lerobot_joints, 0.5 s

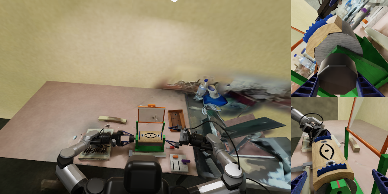R joints 82 -120 -69 -94 -24 -65 -29, 400 -202 199, 27 96 -7, 96 -27 4, 102. L joints 111 149 95 -82 19 -64 85, 405 72 105, 0 -100 1, -65 -1 -76, 54. Camera -91 -22 1077, 70 -1 -71, 2 -100 3
{"right_j1.pos": 82.4, "right_j2.pos": -119.8, "right_j3.pos": -69.3, "right_j4.pos": -94.3, "right_j5.pos": -23.7, "right_j6.pos": -65.3, "right_j7.pos": -29.2, "right_grip.pos": 99, "left_j1.pos": 110.7, "left_j2.pos": 149.1, "left_j3.pos": 94.7, "left_j4.pos": -81.5, "left_j5.pos": 19.0, "left_j6.pos": -64.2, "left_j7.pos": 84.7, "left_grip.pos": 53}

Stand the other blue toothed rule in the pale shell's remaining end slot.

{"right_j1.pos": 79.1, "right_j2.pos": -129.1, "right_j3.pos": -69.3, "right_j4.pos": -81.3, "right_j5.pos": -12.7, "right_j6.pos": -75.0, "right_j7.pos": -25.2, "right_grip.pos": 100, "left_j1.pos": 110.7, "left_j2.pos": 149.1, "left_j3.pos": 94.7, "left_j4.pos": -81.5, "left_j5.pos": 19.0, "left_j6.pos": -64.2, "left_j7.pos": 84.7, "left_grip.pos": 29}
